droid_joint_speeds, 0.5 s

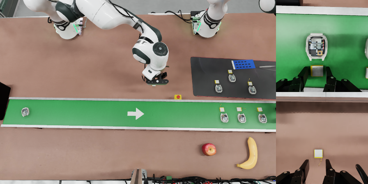R joints 50 55 8 -63 -7 119 58, 431 114 76, 0 0 -100, 2 -100 0, 38. L joints 19 40 9 -87 -7 127 30, 632 852 95, 0 0 -100, 1 -100 0, 40. Camera 859 22 1055, -33 -1 -94, 0 100 -2

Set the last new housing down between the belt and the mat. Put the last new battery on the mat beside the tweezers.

[0.00, -0.02, 0.00, 0.00, 0.00, -0.02, 0.00, 0.57, 0.00, -0.04, 0.00, -0.02, 0.01, -0.02, 0.00, 0.56]
